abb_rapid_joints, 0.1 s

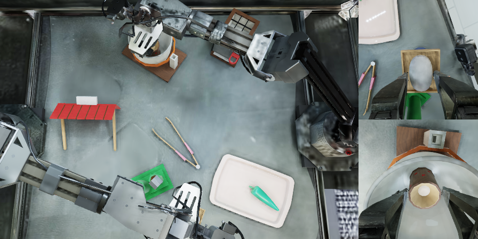R joints -27 51 -52 -1 83 2, 269 55 74, 5 9 -99, 89 -46 1, 47. L joints -23 29 -23 0 69 -1, -208 -34 142, -10 -23 -97, -92 39 0, 38. Camera -122 -7 845, 21 -2 -98, -1 -100 2
T_ROB_R: MoveAbsJ [-26.6,51.3,-51.5,-1.1,83.4,1.5], vmax, fine, tool0;
T_ROB_R: g_MoveTo 47.0;
T_ROB_L: MoveAbsJ [-22.8,29.2,-23.0,0.3,68.9,-1.5], vmax, fine, tool0;
T_ROB_L: g_MoveTo 37.5;

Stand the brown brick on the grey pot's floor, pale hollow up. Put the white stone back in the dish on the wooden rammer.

T_ROB_R: MoveAbsJ [-26.6,51.7,-52.4,-0.7,84.0,1.5], vmax, fine, tool0;
T_ROB_R: g_MoveTo 59.8;
T_ROB_L: MoveAbsJ [-22.8,29.2,-22.9,0.3,68.8,-1.5], vmax, fine, tool0;
T_ROB_L: g_MoveTo 48.2;
